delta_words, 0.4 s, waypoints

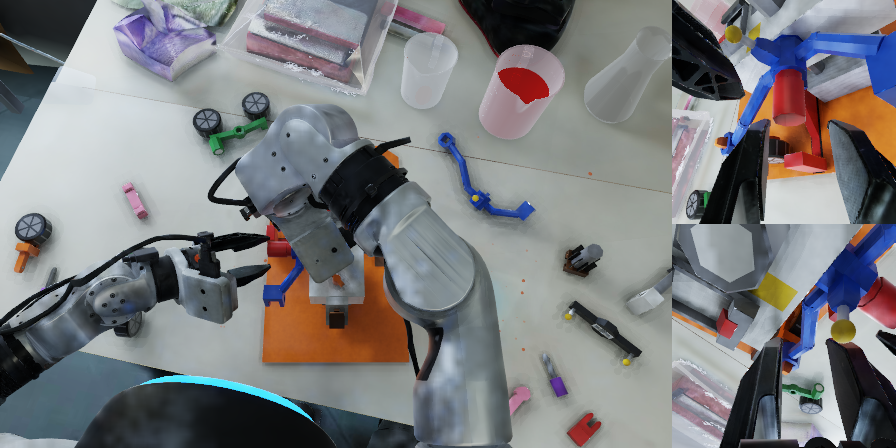R -50 555 236, 1 98 21, -84 12 -53, 22. L -92 581 196, 83 40 38, 0 69 -73, 30. Camera 682, 0 93 37, 100 0 0

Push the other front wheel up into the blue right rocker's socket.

R right 29 up 33 away 29 tipnear 1 cw 28 tipleft 16 open 1 L left 86 up 2 away 24 tipnear 19 ccw 15 tipleft 6 open 10
